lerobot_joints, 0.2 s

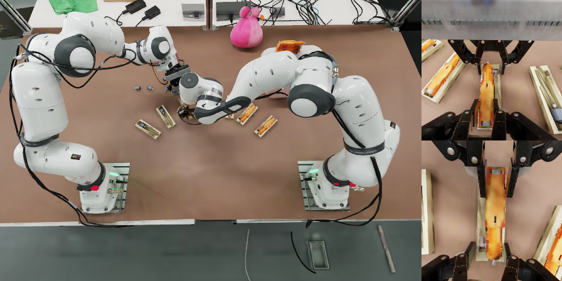R joints 53 45 11 -92 -23 142 51, 338 109 20, 13 6 -99, 45 -89 0, 46. L joints -9 39 -24 -103 -18 119 134, 425 148 55, -53 -28 -80, -45 89 -2, 24. Camera -233 21 1052, 38 -1 -93, -2 -100 0
{"right_j1.pos": 52.8, "right_j2.pos": 45.3, "right_j3.pos": 11.2, "right_j4.pos": -91.6, "right_j5.pos": -22.9, "right_j6.pos": 141.9, "right_j7.pos": 51.3, "right_grip.pos": 54, "left_j1.pos": -9.2, "left_j2.pos": 38.9, "left_j3.pos": -23.6, "left_j4.pos": -102.9, "left_j5.pos": -18.1, "left_j6.pos": 118.6, "left_j7.pos": 134.2, "left_grip.pos": 28}

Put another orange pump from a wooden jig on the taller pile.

{"right_j1.pos": 52.8, "right_j2.pos": 45.3, "right_j3.pos": 11.3, "right_j4.pos": -91.6, "right_j5.pos": -22.9, "right_j6.pos": 141.9, "right_j7.pos": 51.3, "right_grip.pos": 13, "left_j1.pos": -8.8, "left_j2.pos": 37.8, "left_j3.pos": -23.9, "left_j4.pos": -103.5, "left_j5.pos": -18.5, "left_j6.pos": 116.9, "left_j7.pos": 134.2, "left_grip.pos": 0}
